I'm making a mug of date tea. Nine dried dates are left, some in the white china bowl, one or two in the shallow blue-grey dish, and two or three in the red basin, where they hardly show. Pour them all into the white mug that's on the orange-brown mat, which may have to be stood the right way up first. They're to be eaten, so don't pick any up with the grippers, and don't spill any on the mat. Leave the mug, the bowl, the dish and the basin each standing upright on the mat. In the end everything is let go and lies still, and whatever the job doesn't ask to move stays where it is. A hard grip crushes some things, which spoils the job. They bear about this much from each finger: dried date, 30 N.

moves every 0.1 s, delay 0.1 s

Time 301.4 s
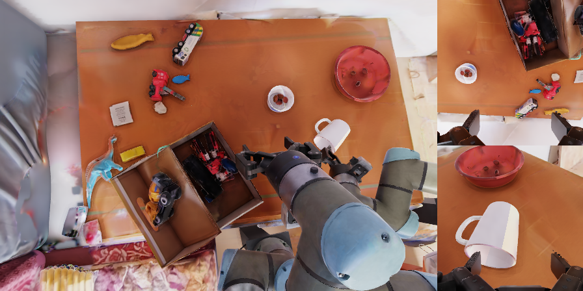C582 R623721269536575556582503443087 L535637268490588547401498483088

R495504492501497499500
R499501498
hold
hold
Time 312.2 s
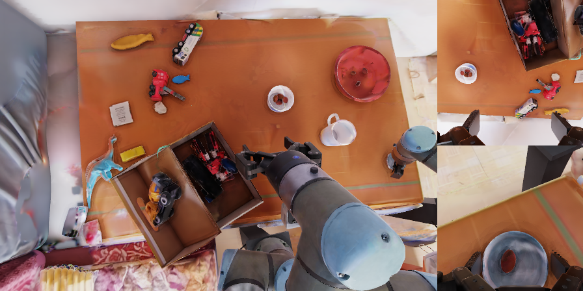C582 R695741264547587484468500405087 L535637268490588547401498483088

R502502500500500499460
R501501500500500499460
R500501501500500500460
R500501500500500500460
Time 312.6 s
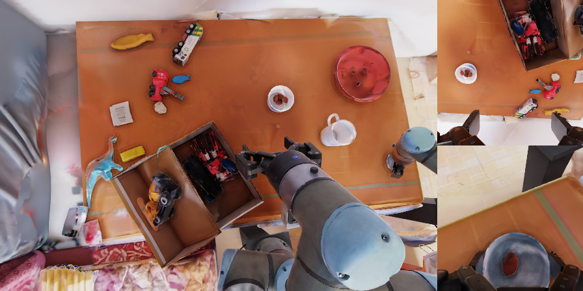C582 R695741264548587484468500405081 L535637268490588547401498483088

R500501500500500500460
R500500500500501500460
hold
hold
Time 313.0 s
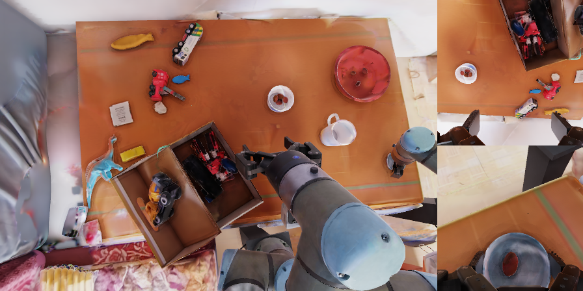C582 R695741264547587484467500406081 L535637268490588547401498483088

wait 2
R500497500
R500493500
R496482502
R492474503
R481463506
R474457507
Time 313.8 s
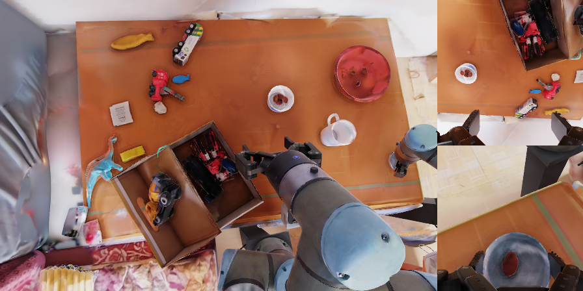C582 R693733265547587483467500406081 L535637268490588547401498483088

R468452509
R469452508
R480470506
R492488502
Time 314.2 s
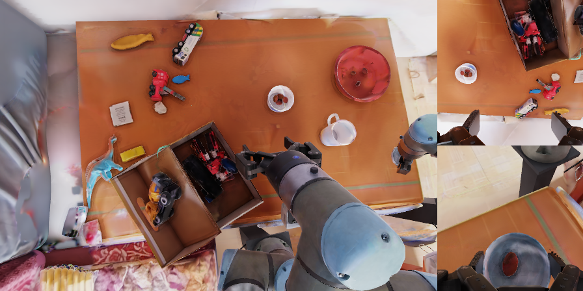C582 R682716268547587484467500406081 L535637268490588547401498483088

hold
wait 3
R493498504500498500490
R473494515500494502490
R446489527500487505490
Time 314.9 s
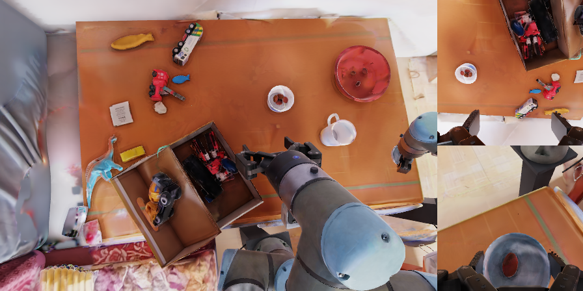C582 R678716270547587485469500405081 L535637268490588547401498483088

R421486535500482507490
R403485535500478508490
R394487532500477508490
R395489523500477507490
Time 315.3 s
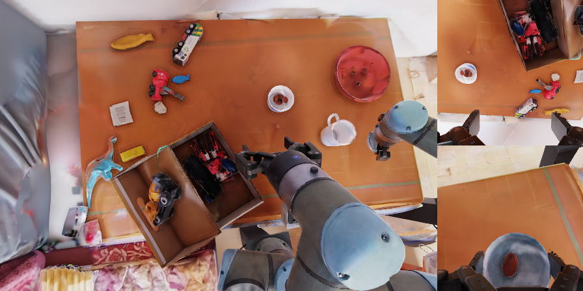C582 R645710283540591497495499400081 L535637268490588547401498483088

R405493514500479506490
R423495507501482505490
R451498503501488503490
R479499501500495501490
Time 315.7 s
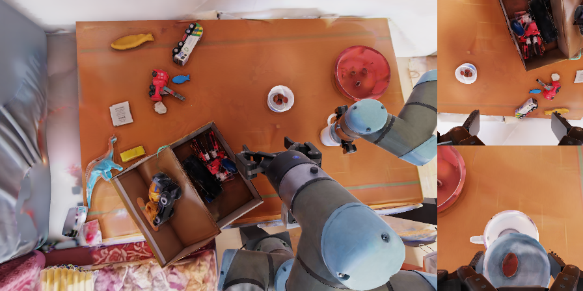C582 R618708286534594505516500401081 L535637268490588547401498483088

R495501500
hold
hold
hold
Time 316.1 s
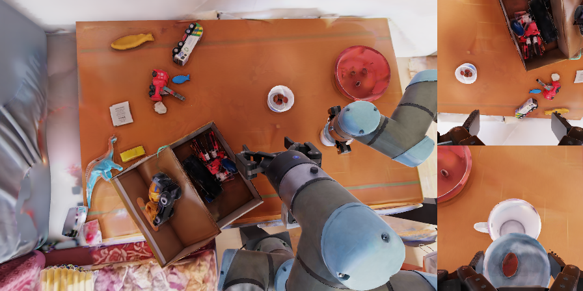C582 R614708286534594506519499402081 L535637268490588547401498483088

hold
R502501500499500505490
R503502499498500510490
R503502499497500517490
R501502500497500520490
R502502500496500522490
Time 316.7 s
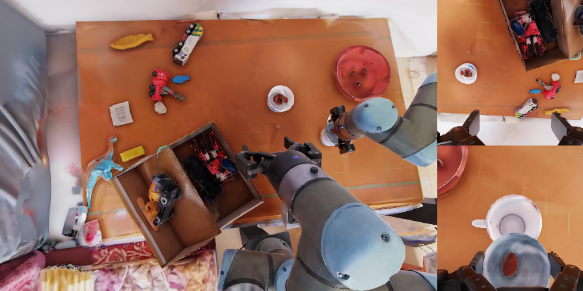C582 R615709286516599503519500402081 L535637268490588547401498483088

R502502500496500522490
R502502500496500519490
R501501500497500516490
R501499500497500514490
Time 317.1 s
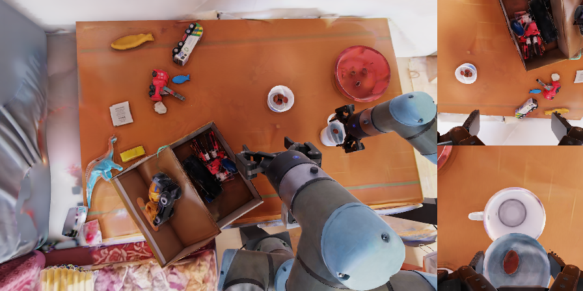C582 R616710286494600498519500402081 L535637268490588547401498483088

R502498500498500515490
R502497501497500515490
R502497501497500515490
R502496501497500515490
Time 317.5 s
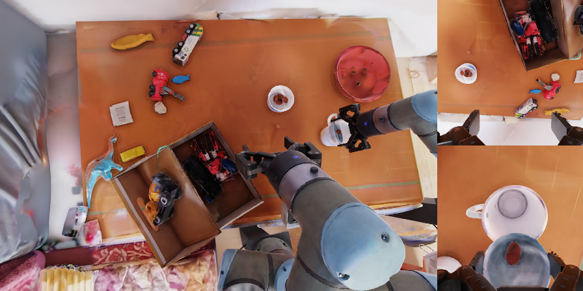C582 R616710287473596494519499402081 L535637268490588547401498483088

R502496500498500515490
R503495500498500514490
R503495500497500514490
R503495500497500515490
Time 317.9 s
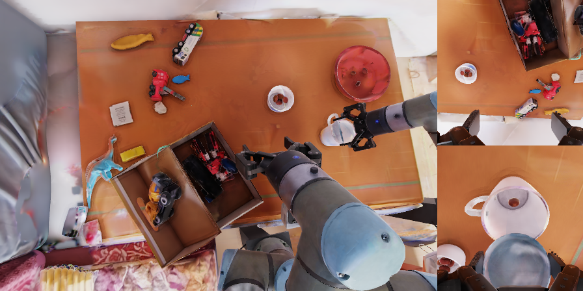C582 R617709287455589491519500402081 L535637268490588547401498483088

R503495501497500515490
R503496501498500513490
R503496501498500511490
R501498500499500506490
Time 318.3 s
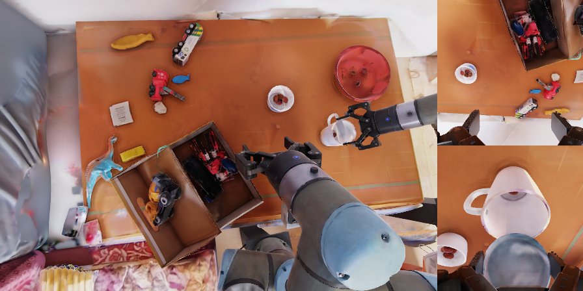C582 R618708287442581489519500402081 L535637268490588547401498483088

hold
R500497499502500492490
R501495499503500484490
R501489499505500478490
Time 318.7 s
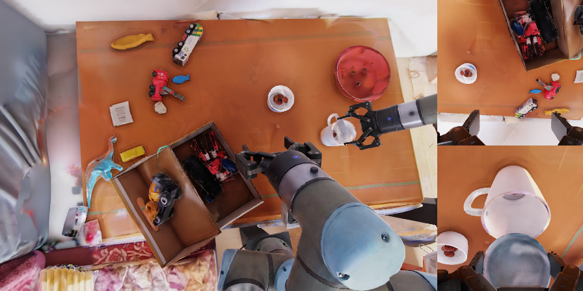C582 R618707287447584489519499402081 L535637268490588547401498483088

R502487500505500478490
R507485498505500478490
R513486496504500478490
R517487494504500478490
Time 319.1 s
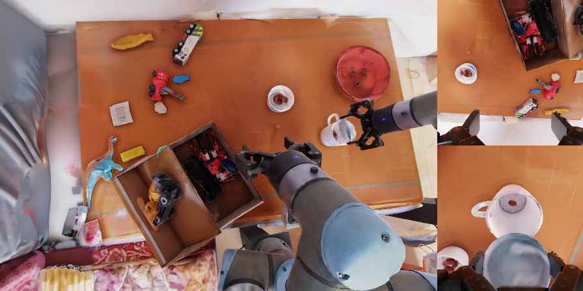C582 R621702287473596495518500402081 L535637268490588547401498483088

R517487495504499478490
R510492497503499487490
R504497498501500495490
hold
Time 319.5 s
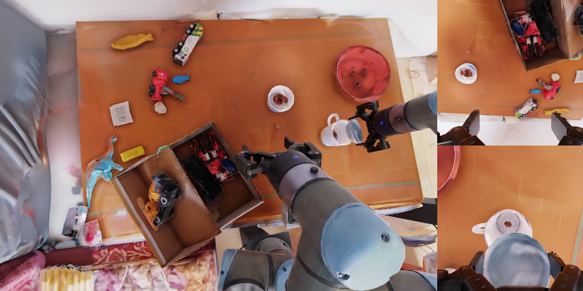C582 R625699285491600498519500402081 L535637268490588547401498483088

hold
R505503500500502499490
R518513500498508496490
R537527500495516492490
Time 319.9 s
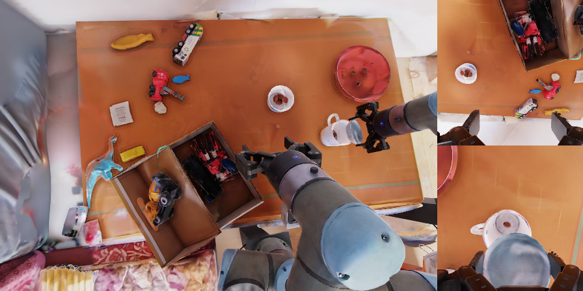C582 R627700285493600498516499401081 L535637268490588547401498483088

R556540497493524487490
R570547492492529484490
R580551485492533481490
R586550478492536480490
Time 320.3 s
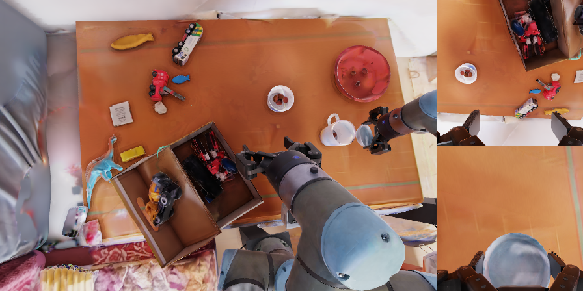C582 R651717283509599487480489403081 L535637268490588547401498483088

R587546472492536478490
R583540467493534478490
R574533465494530479490
R562525466496525482490
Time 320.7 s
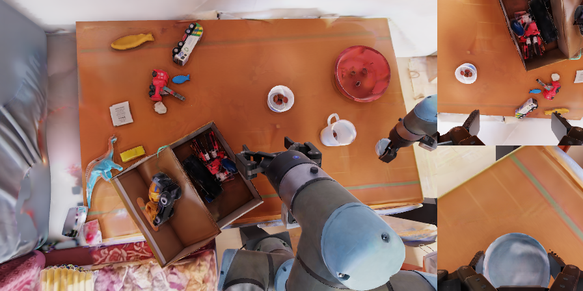C582 R678731273525593472442491419081 L535637268490588547401498483088

R547517472497519486490
R529509482498511491490
R513504492499505496490
R503501498
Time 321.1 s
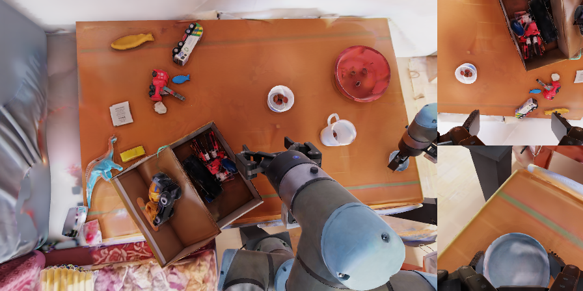C582 R694737263533586462425500434081 L535637268490588547401498483088

hold
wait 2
R500505500
R500510500
R500511500
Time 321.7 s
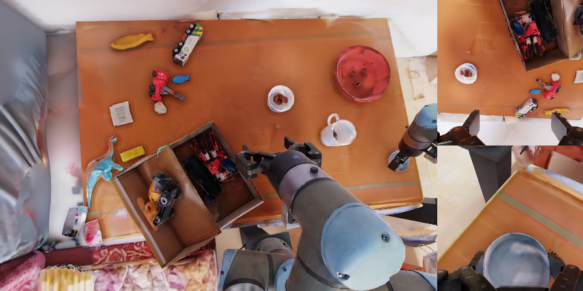C582 R694739263533587462424500435081 L535637268490588547401498483088

R500508499
R500504499
R501503499
R500502500500500500514
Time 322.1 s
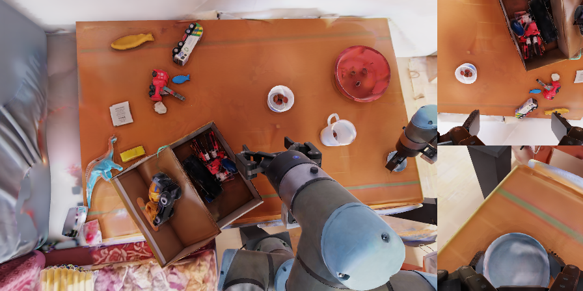C582 R694741263533587462424500435081 L535637268490588547401498483088

R500502500500500500507
R500501500500500500507
hold
R496487505
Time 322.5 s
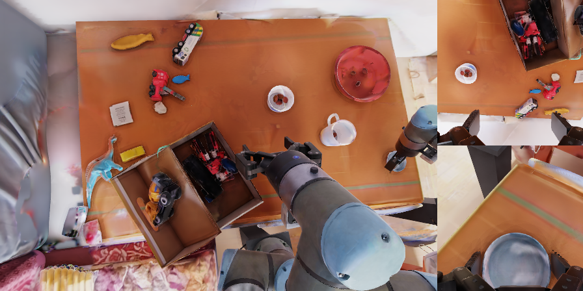C582 R694741263533587462424500435087 L535637268490588547401498483088

R491473511
R489452512500500500460
R492442508500500500460
R496458503500500500460
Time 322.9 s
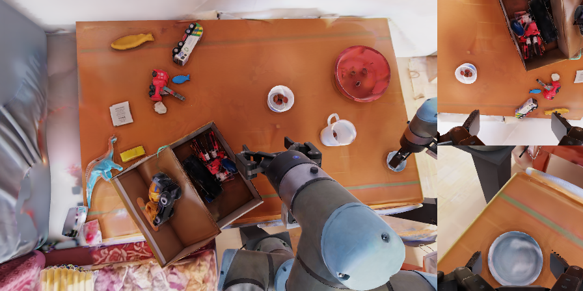C582 R692727267533586462424500435070 L535637268490588547401498483088

R498482502501500500465
R500500500500500500480
R500500500500500500491
hold
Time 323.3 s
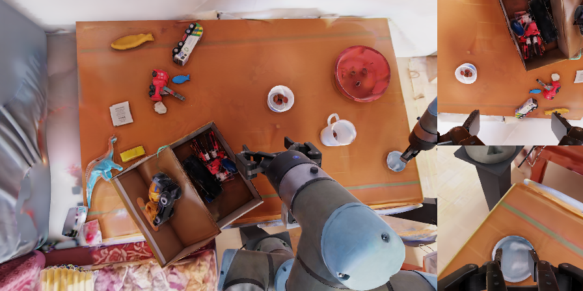C582 R691722267533586462424500435036 L535637268490588547401498483088

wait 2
R496500507499502502500
R487501526497509507500
R476503555494519513500
R471504585492528520500
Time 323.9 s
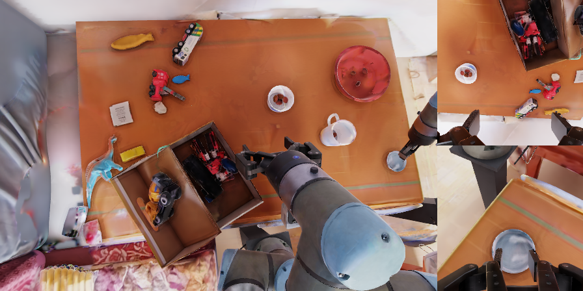C582 R687723276522587456418492443036 L535637268490588547401498483088

R475503612491534525500
R489502631493536528500
R507501639496536527500
R523501631499532525500
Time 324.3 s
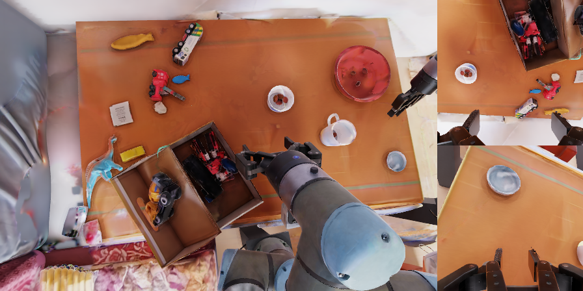C582 R682724321471581450410459485036 L535637268490588547401498483088

R531500608501526520500
R525500570501517513500
R513500531501507505500
R503500508
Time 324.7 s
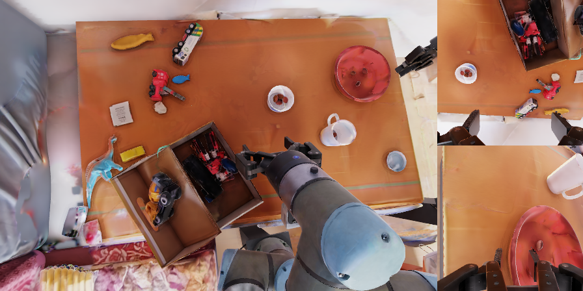C582 R690723351445574461419442506036 L535637268490588547401498483088

hold
hold
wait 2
R496505498
R492509496499500501500
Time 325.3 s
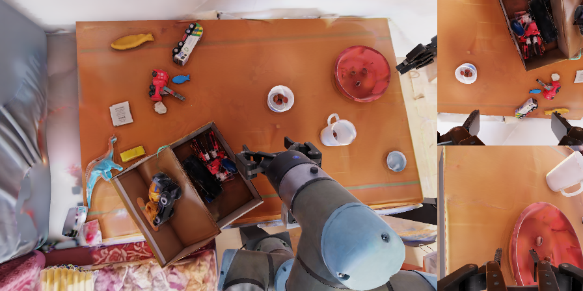C582 R690724351445574462419442505036 L535637268490588547401498483088

R489512494
R489511495498501501500
R493507496
R494508496
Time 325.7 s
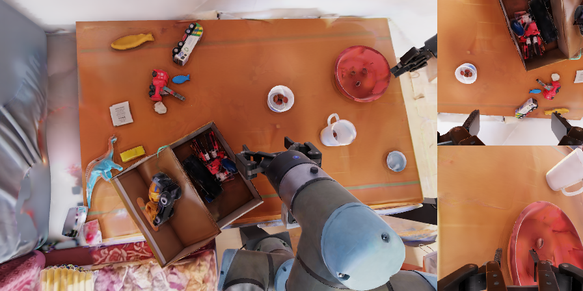C582 R687727349444573461419442507036 L535637268490588547401498483088

R493510495
R490512493
R493508495
R495507496
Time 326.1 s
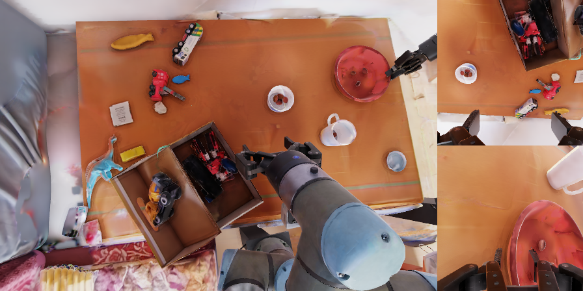C582 R684731347444573461419442507036 L535637268490588547401498483088

R495507497
R495507496
R496505497
R499502498500500500464
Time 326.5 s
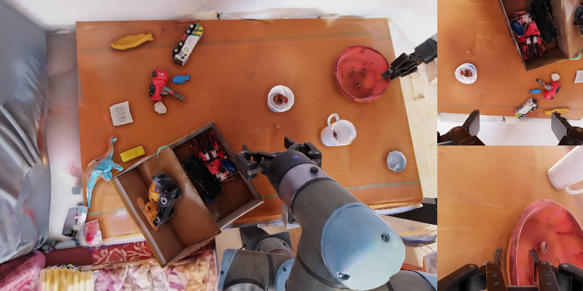C582 R683733346444573461419442507036 L535637268490588547401498483088

R499501499500500500464
R500500499500500500466
R500500500500500500481
R500500500500500500489
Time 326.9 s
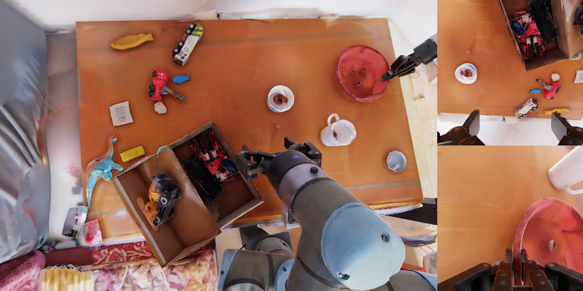C582 R682733346444573460419442507011 L535637268490588547401498483088

R500500500500500500489
R500500500500500500489
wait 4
R500496500
R500492500
R498481500
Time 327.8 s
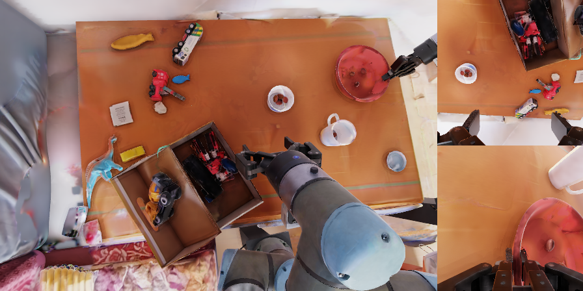C582 R682732346444573460419442507011 L535637268490588547401498483088

R496474499
R485465495
R476461492
R480473494
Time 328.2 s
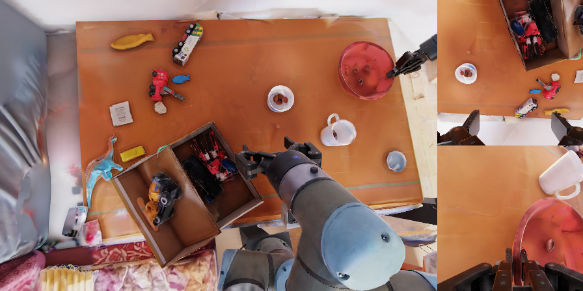C582 R678721344444573460419442507011 L535637268490588547401498483088

R492488498
hold
hold
R488495498503495500490
R459483492509485499490
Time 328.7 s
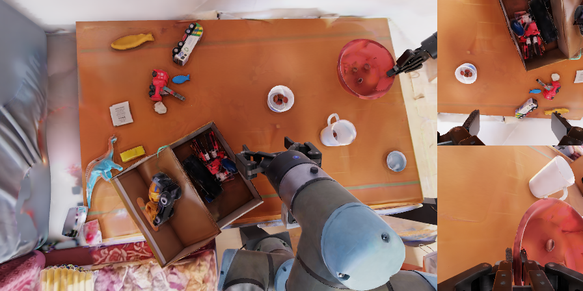C582 R675718344444573460419442506011 L535637268490588547401498483088

R423468481517471499490
R402457470521464500490
R404456463520465501490
R432467469514475501490
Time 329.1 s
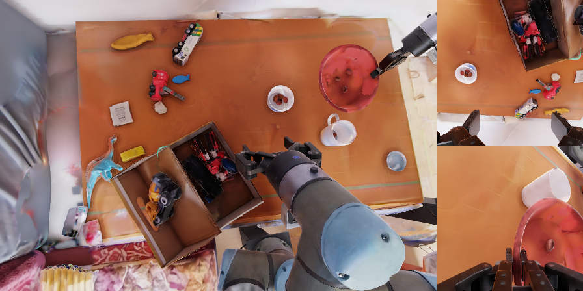C582 R644704335461583460426446461011 L535637268490588547401498483088

R467484484507488500490
R492496496502497500490
hold
hold
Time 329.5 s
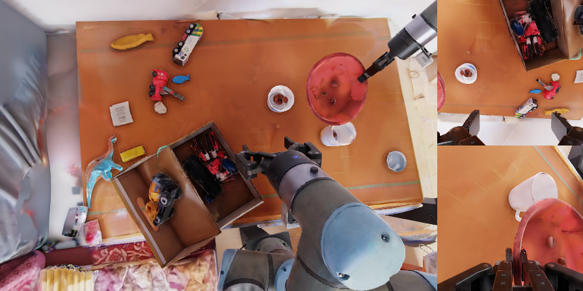C582 R636700331465585461430448450011 L535637268490588547401498483088

hold
hold
R499499496504500502490
R499498493508500505490
R500496492511500506490
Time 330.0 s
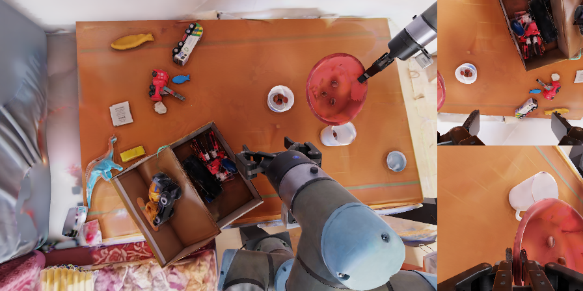C582 R636700330463586463431449449011 L535637268490588547401498483088

R501495494512500506490
R502494495512500505490
R503493494512500506490
R503492494511500506490
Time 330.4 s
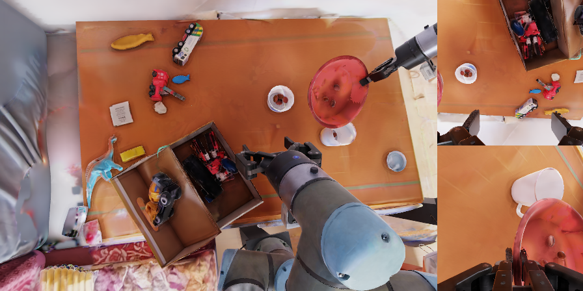C582 R636698327456587478435453440011 L535637268490588547401498483088

R503492493511500506490
R505490491515500507490
R506488489518500508490
R507488488519500509490
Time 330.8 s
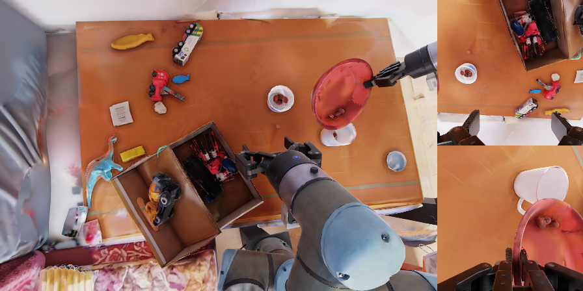C582 R638695324448585494439459432011 L535637268490588547401498483088

R506491488517500508490
R505495490513500506490
R505494491513500506490
R505493491514500507490
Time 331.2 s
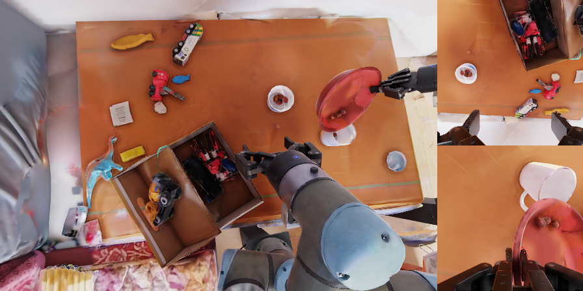C582 R639692320441580510443467425011 L535637268490588547401498483088

R505494491513500507490
R505494490513500506490
R506494490513500506490
R506493489513500506490
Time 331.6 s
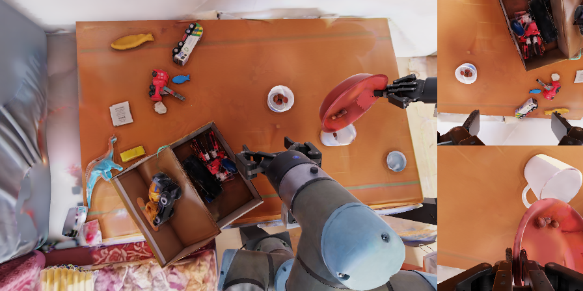C582 R641690316434572524445476420011 L535637268490588547401498483088

R506494490513500507490
R506495488515500507490
R506496490513500506490
R506496489513500506490
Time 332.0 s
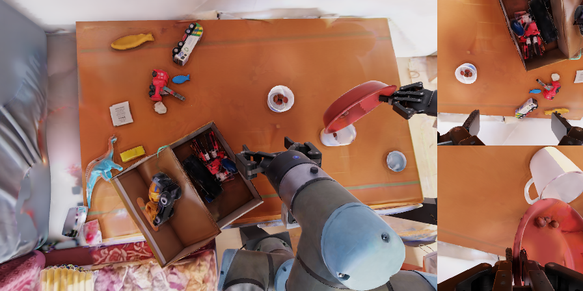C582 R643688312429560535447486416011 L535637268490588547401498483088

R506495489514500507490
R505497489513500507490
R505498491512500506490
R505499491511500506490
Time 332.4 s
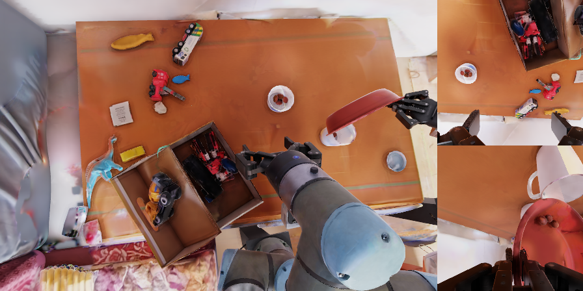C582 R645686308424548544448496415011 L535637268490588547401498483088

R506499489513500506490
R506499489513500506490
R506500488513500506490
R506501489513500507490
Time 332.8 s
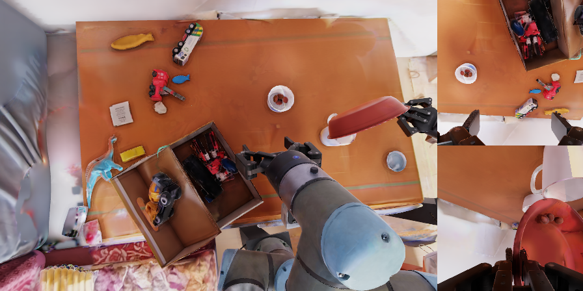C582 R647685304421533551448507415011 L535637268490588547401498483088

R506502489512500507490
R506502489513500506490
R504502492509500504490
R503502496505500502490
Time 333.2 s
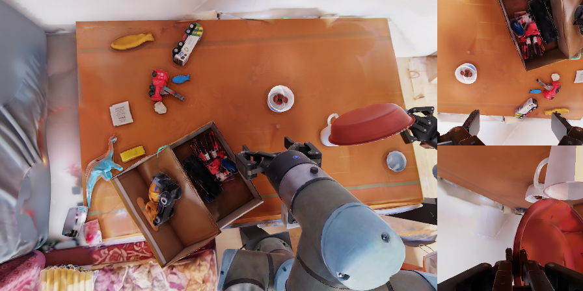C582 R649685300419518555447516417011 L535637268490588547401498483088

R501501499
R501501500
R500499500492500497490
R500496500485500493490
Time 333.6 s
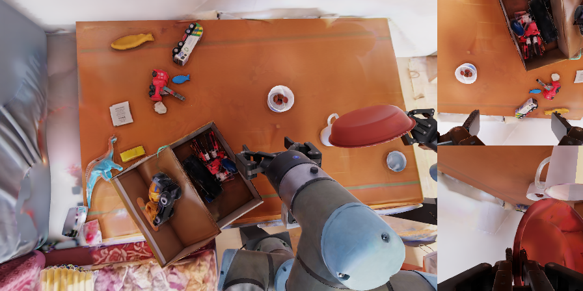C582 R649686299419518555447516417011 L535637268490588547401498483088

R501490499480500490490
R500489499481500490490
R503487504481500490490
R506487510481500490490
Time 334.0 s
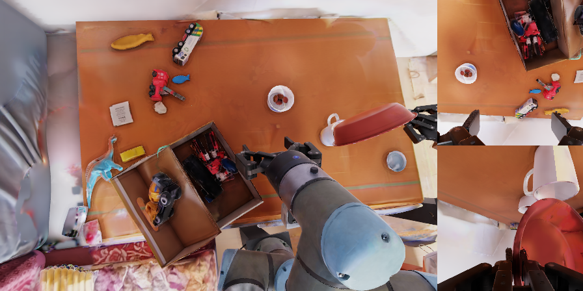C582 R650682299423543547448500414011 L535637268490588547401498483088

R510486514480500490490
R510487513480500491490
R506491508488500494490
R502496504495500498490
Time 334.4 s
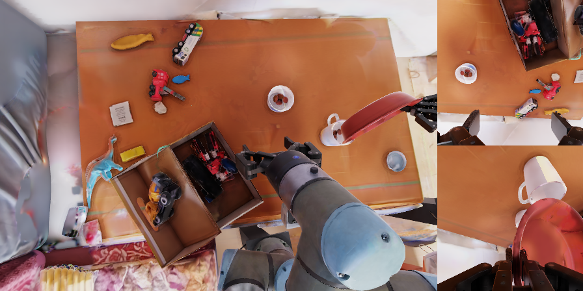C582 R653678304428561534448485416011 L535637268490588547401498483088

hold
hold
R501501501499501500490
R501503503497503500490
